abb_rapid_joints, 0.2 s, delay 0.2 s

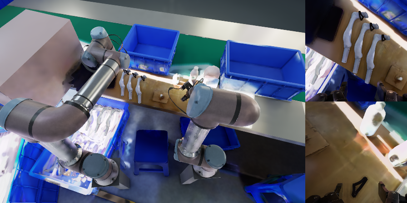R joints 72 -83 143 -176 -79 132, 488 -276 58, 46 4 -88, 49 -85 22, 65. L joints 68 -85 93 -104 -98 -213, 552 191 284, 4 -16 -99, 20 -96 17, 56. Camera -180 22 1066, 53 -3 -85, -7 -100 -1
T_ROB_R: MoveAbsJ [71.5,-82.8,142.9,-176.4,-79.2,131.9], vmax, fine, tool0;
T_ROB_R: g_MoveTo 65.0;
T_ROB_L: MoveAbsJ [68.5,-84.6,92.6,-104.3,-97.7,-213.5], vmax, fine, tool0;
T_ROB_L: g_MoveTo 56.0;

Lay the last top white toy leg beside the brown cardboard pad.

T_ROB_R: MoveAbsJ [74.2,-82.4,133.4,-155.8,-83.5,112.6], vmax, fine, tool0;
T_ROB_R: g_MoveTo 65.4;
T_ROB_L: g_MoveTo 56.2;
